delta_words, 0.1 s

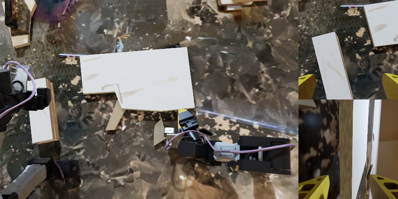R 128 1023 142, -34 36 87, -6 -93 36, 46. L -380 806 184, 3 89 46, 100 -1 -4, 78. Camera 1073, 0 98 20, 100 0 0

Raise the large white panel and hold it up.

R left 5 down 9 away 29 cw 5 close 1 L right 0 tipaway 0 close 1
